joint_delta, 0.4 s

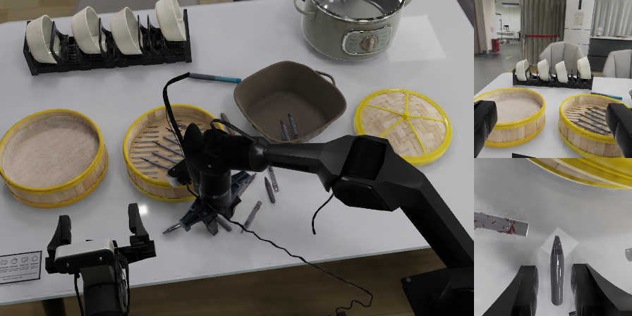R joints 54 134 -110 -2 66 27, 253 90 13, -2 -2 -100, 57 -82 0, 24. L joints -3 3 0 2 3 -6, 182 290 202, 100 0 2, 0 -100 1, 90. Camera -298 165 966, 59 -12 -80, -18 -98 1

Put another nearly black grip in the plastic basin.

R500498505500495500497
